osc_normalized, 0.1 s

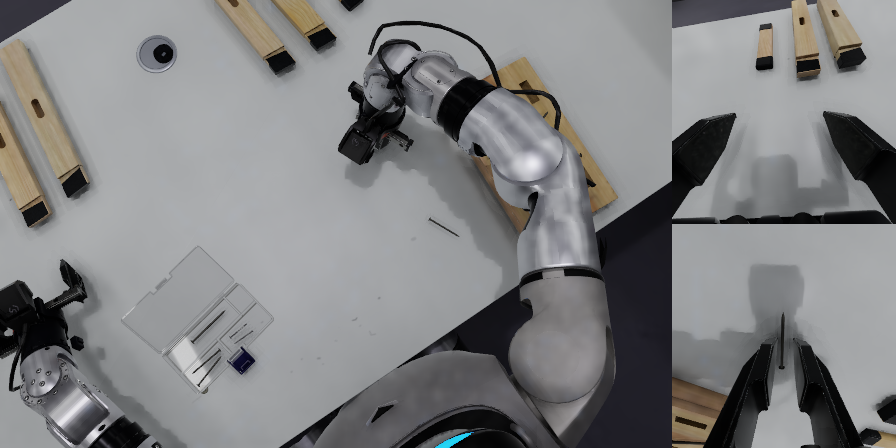R 319 -198 14, -6 13 -99, 93 36 -1, 15. L 415 278 33, 84 -1 -53, -8 -99 -10, 85. Camera 142 -9 773, 14 -10 -98, -58 -81 0

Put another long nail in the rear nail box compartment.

[0.000, 0.000, 0.000, 0.000, 0.000, 0.000, 0.79, 0.000, 0.000, 0.000, 0.000, 0.000, 0.000, -1.00]
